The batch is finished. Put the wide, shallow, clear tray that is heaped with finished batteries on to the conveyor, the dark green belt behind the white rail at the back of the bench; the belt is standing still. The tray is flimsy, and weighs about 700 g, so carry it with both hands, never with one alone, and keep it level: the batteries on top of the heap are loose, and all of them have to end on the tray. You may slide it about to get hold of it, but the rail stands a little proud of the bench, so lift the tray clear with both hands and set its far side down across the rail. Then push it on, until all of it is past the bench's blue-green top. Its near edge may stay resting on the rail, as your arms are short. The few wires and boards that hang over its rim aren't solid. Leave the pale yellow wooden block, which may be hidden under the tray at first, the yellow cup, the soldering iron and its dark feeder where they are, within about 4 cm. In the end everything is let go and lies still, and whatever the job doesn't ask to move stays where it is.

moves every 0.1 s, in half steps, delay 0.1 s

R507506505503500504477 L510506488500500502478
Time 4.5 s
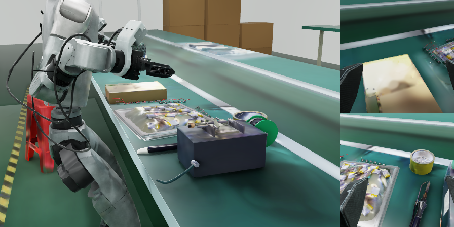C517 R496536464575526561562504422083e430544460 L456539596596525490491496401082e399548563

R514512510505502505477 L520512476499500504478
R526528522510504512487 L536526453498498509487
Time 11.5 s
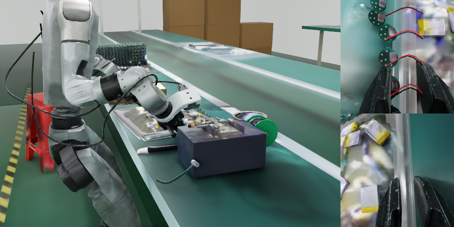C517 R509582488546568558534547418014e447549466 L484582547572569500535464414021e407553555

R516458507501500492490 L517456503497498494490
R522456510502498489490 L521456506495498493490
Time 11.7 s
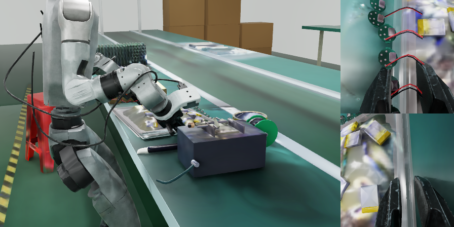C517 R509580488545569557533546418014e448549466 L484581547571570500535464413020e408554555

R525460514502498489490 L524460508495498493490
R520470510502498491490 L520470507495498493490
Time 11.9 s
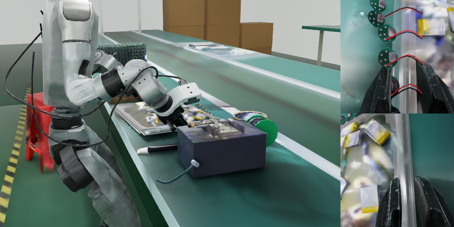C517 R510578489546568557533546418014e450549466 L485579547571570500535464413020e410554555

R518476507502498491490 L515476503497498492490
R513480506502498491490 L512480500496498491490
